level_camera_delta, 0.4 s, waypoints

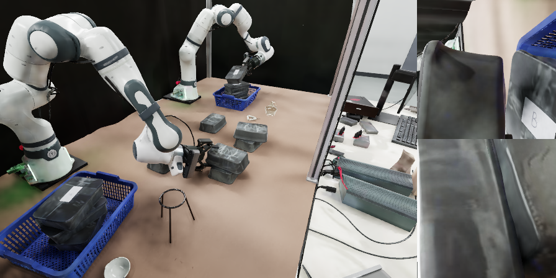R 29 568 805, 85 35 40, -31 93 -17, 88. L 244 400 1644, -71 30 -64, 22 95 20, 48. Camera 630, 0 51 86, 100 0 0

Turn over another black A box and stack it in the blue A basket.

R502496499502501500500 L504504499500501499460
